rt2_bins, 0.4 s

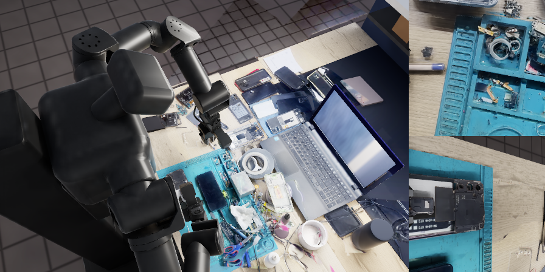R 141 -71 33, 1 73 -68, 100 -1 0, 21. L 339 136 20, 1 0 -100, -99 -13 -1, 20. Camera 33 -476 1231, 21 46 -87, 91 -41 0

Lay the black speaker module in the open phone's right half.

0 129 128 128 128 129 129 175 128 128 126 128 127 130 255
